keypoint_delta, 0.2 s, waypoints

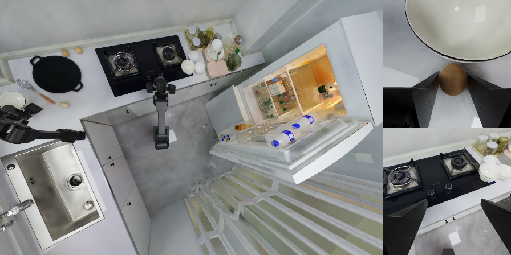R 0 835 362, -1 66 75, 100 -1 3, 86. L -904 1094 160, -40 83 39, 69 0 72, 40. Camera 1115, 26 96 7, 97 -26 0

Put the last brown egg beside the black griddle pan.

R500500500500500500500500500 L500500500497500497503500503
